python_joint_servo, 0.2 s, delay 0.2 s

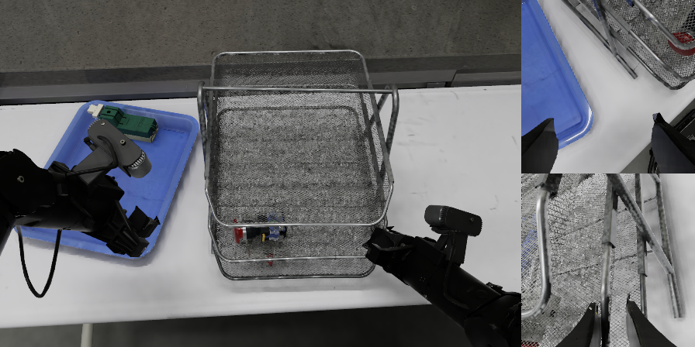R joints 26 82 -25 1 -22 39, 325 -137 114, 78 37 -50, 5 -84 -54, 17. L joints -1 81 -66 -22 58 52, 326 210 210, 39 -31 -86, -69 -72 -6, 61. Camera 8 55 735, 58 -2 -82, -4 -100 0
right.servo_j([0.458, 1.438, -0.440, 0.019, -0.387, 0.687])
right.gripper.move(0.017)
left.servo_j([-0.017, 1.409, -1.148, -0.391, 1.005, 0.900])
left.gripper.move(0.061)

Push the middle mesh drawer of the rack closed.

right.servo_j([0.448, 1.473, -0.462, 0.007, -0.408, 0.658])
right.gripper.move(0.013)
left.servo_j([0.025, 1.606, -1.348, -0.398, 0.980, 0.854])
left.gripper.move(0.068)
